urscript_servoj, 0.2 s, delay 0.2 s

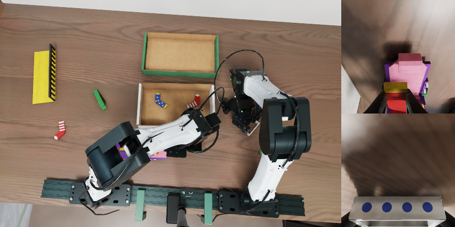R joints 8 119 72 -65 19 -41, 281 -268 14, -30 -36 -88, 78 -63 0, 63. L joints -58 112 73 -69 -10 29, 175 35 58, -2 34 -94, -100 -5 1, 18. Camera 10 23 925, 31 1 -95, 6 -100 1
servoj([0.1435, 2.0770, 1.2649, -1.1262, 0.3287, -0.7082]) # right
rq_move(78) # right
servoj([-1.0074, 1.9554, 1.2784, -1.2029, -0.1671, 0.5133]) # left
rq_move(204) # left

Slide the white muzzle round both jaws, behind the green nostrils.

servoj([0.1470, 2.0723, 1.2672, -1.1341, 0.3168, -0.6994]) # right
rq_move(192) # right
servoj([-0.9921, 1.9467, 1.2174, -1.1675, -0.1710, 0.5211]) # left
rq_move(255) # left
